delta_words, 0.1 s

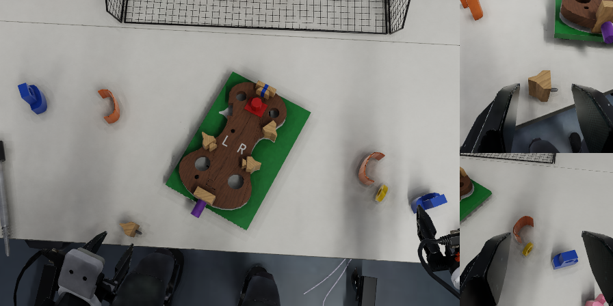R 288 652 75, -11 50 86, 99 0 13, 60. L -174 755 34, 36 49 79, 91 -1 -41, 42. Camera 823, 0 97 23, 100 0 0

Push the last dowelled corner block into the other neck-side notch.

R right 0 open 1 L right 2 down 16 away 12 tipleft 1 open 1
